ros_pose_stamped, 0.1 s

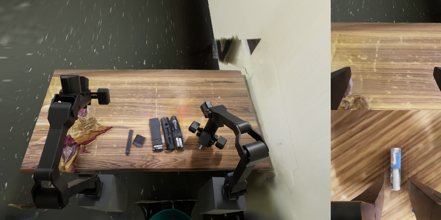R 238 -207 18, -21 14 -97, 54 84 0, 24. L 350 309 289, 76 1 -64, 2 -100 1, 86. Camera -127 -8 972, 50 0 -86, 2 -100 1
right_pose: {position: {x: 0.2380, y: -0.2069, z: 0.0175}, orientation: {x: -0.281, y: -0.951, z: -0.035, w: 0.121}}
right_gripper: {position: 0.0238}
left_pose: {position: {x: 0.3504, y: 0.3093, z: 0.2885}, orientation: {x: 0.907, y: 0.010, z: 0.422, w: 0.001}}
left_gripper: {position: 0.0860}

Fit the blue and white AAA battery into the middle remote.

right_pose: {position: {x: 0.2380, y: -0.2068, z: 0.0175}, orientation: {x: -0.281, y: -0.951, z: -0.035, w: 0.122}}
right_gripper: {position: 0.0234}
left_pose: {position: {x: 0.3504, y: 0.3093, z: 0.2886}, orientation: {x: 0.906, y: 0.010, z: 0.422, w: 0.001}}
